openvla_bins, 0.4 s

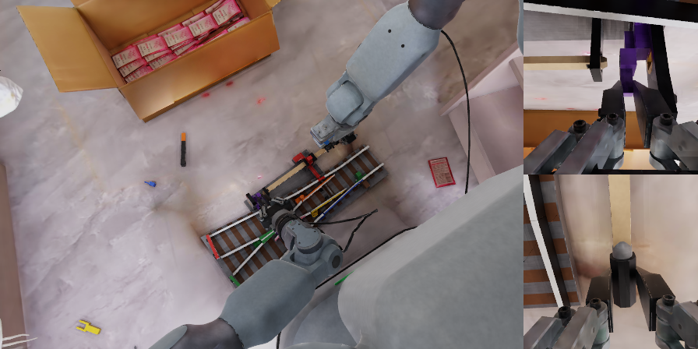R 224 -104 1099, 13 17 98, -58 -78 22, 20. L -5 62 1035, -41 -37 83, -81 57 -14, 10. Camera 1089, 0 -25 -97

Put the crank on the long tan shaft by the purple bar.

126 130 127 128 128 128 0 127 128 128 128 128 128 0
